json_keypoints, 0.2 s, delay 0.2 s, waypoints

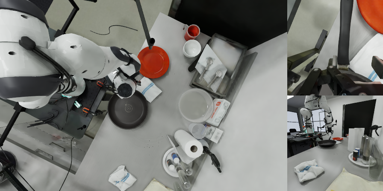R 316 205 139, -12 23 -97, 91 42 -2, 65. Camera 454 127 1080, -2 3 -100, 89 46 0
{"arm": {"points": [330.6, 177.6, 255.3, 277.1, 187.3, 140.1, 354.6, 223.3, 138.8]}}

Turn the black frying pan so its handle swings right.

{"arm": {"points": [311.9, 188.6, 264.4, 260.8, 198.1, 148.0, 339.0, 232.8, 148.0]}}
